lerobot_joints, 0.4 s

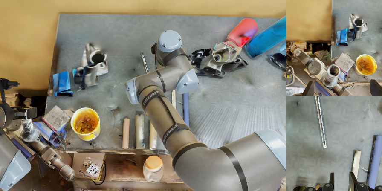R joints -67 -113 -94 -63 90 16, 618 -122 110, 0 0 -100, 13 -99 0, 27. L joints -44 -54 -110 -85 70 41, 377 317 421, 48 2 -88, 2 -100 -1, 88. Camera -7 -52 1349, 43 1 -90, 2 -100 0
{"right_j1.pos": -66.5, "right_j2.pos": -113.4, "right_j3.pos": -93.7, "right_j4.pos": -63.1, "right_j5.pos": 90.2, "right_j6.pos": 16.2, "right_grip.pos": 31, "left_j1.pos": -44.2, "left_j2.pos": -53.6, "left_j3.pos": -110.3, "left_j4.pos": -84.5, "left_j5.pos": 70.4, "left_j6.pos": 40.9, "left_grip.pos": 100}

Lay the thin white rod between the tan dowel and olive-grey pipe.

{"right_j1.pos": -65.7, "right_j2.pos": -128.0, "right_j3.pos": -69.0, "right_j4.pos": -73.3, "right_j5.pos": 90.2, "right_j6.pos": 9.5, "right_grip.pos": 31, "left_j1.pos": -44.2, "left_j2.pos": -53.6, "left_j3.pos": -110.3, "left_j4.pos": -84.5, "left_j5.pos": 70.4, "left_j6.pos": 40.9, "left_grip.pos": 100}
